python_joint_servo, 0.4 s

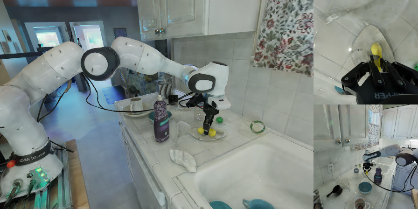R joints -13 61 -12 -57 16 113 37, 725 -235 23, -5 9 -99, 88 47 0, 20. Camera 187 -693 476, 45 80 -39, 85 -52 -8
arm.servo_j([-0.219, 1.062, -0.209, -0.992, 0.277, 1.964, 0.643])
arm.gripper.move(0.020)

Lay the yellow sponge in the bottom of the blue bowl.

arm.servo_j([-0.211, 0.973, -0.215, -1.078, 0.271, 1.971, 0.633])
arm.gripper.move(0.000)
